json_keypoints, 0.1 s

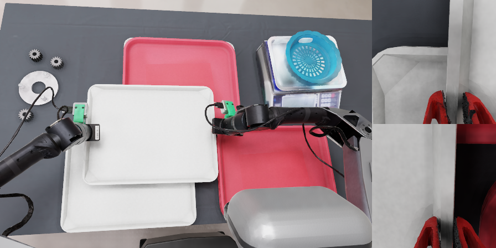R 405 -30 108, 11 27 -96, -3 -96 -27, 8. L 418 406 107, 28 0 -96, -3 -100 0, 10. Camera 183 206 1010, 27 -14 -95, -7 -99 13
{"right": {"points": [391.0, -62.2, 222.8, 405.1, -16.6, 111.9, 404.3, -43.4, 104.2]}, "left": {"points": [384.2, 406.9, 221.8, 417.3, 391.3, 106.6, 418.2, 421.6, 106.7]}}

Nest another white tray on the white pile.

{"right": {"points": [376.1, -52.8, 219.7, 390.1, -11.2, 107.6, 389.5, -30.4, 102.2]}, "left": {"points": [368.0, 416.9, 220.1, 400.8, 406.8, 104.7, 401.2, 426.8, 104.8]}}
